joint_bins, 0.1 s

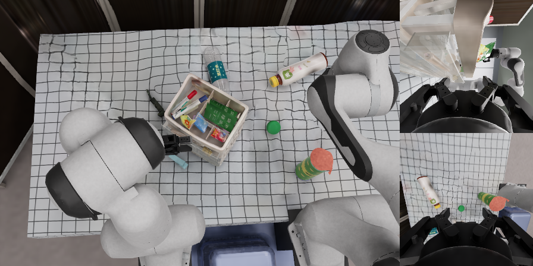R joints 1 -39 0 -154 -1 112 45, 321 -245 297, -5 -1 -100, -100 -3 5, 85. L joints 6 6 26 -162 -60 83 35, 256 148 202, 3 -100 -3, 0 -3 100, 85. Camera -61 141 1352, 29 -2 -96, -6 -100 0

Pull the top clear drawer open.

128 128 128 128 128 128 128 255 132 128 131 127 135 127 129 255
